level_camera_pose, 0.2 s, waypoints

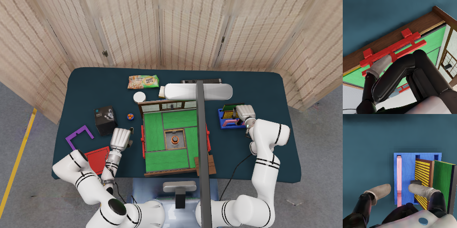R 364 1114 457, -12 99 0, -7 -1 100, 29, tips 14 94 121, 4 122 150, -8 77 94, -25 82 77, -43 75 77. L -193 1097 344, 55 79 25, 15 -39 91, 31, tips 20 94 119, 44 121 142, 34 76 79, 51 74 70, 61 80 51. Camera 1238, 1 92 40, 100 -1 0
R591779364488599500493499600029t500500500i500500500m500500500r500500500l500500500 L452774336555579525515461591031t500500500i500500500m500500500r500500500l500500500

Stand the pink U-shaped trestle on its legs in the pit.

R591779364488599500493499600028 L452774336555579525515461591038t500500499i500499500
